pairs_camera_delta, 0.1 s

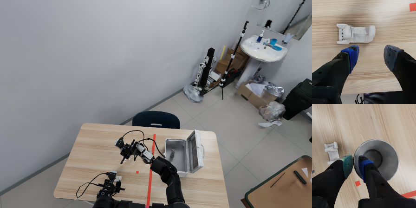R -221 317 1036, -59 34 74, 38 -69 62, 7. L -263 510 1047, 8 7 99, 99 13 -9, 35. Camera 1242, 1 -63 -78

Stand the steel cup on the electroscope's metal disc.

R: position x=+3 y=+4 z=+7 rotation rx=-0.3 ry=+0.7 rz=+0.2 grip=-7 | L: position x=+0 y=+0 z=+0 grip=-1
